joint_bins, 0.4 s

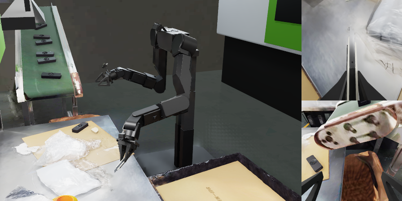R joints 0 5 -1 -114 -6 -1 44, 560 -221 225, 93 2 -36, 1 -100 -2, 99. L joints 23 -32 -5 58 36 37 -40, 591 580 75, 42 52 -75, 77 -64 0, 17. Torso joints 66. Base. Camera 901 1881 860, -31 -89 -34, -95 33 0

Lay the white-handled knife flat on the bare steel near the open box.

128 128 128 128 128 128 128 252 153 122 133 49 139 85 170 0 128 128 128 128
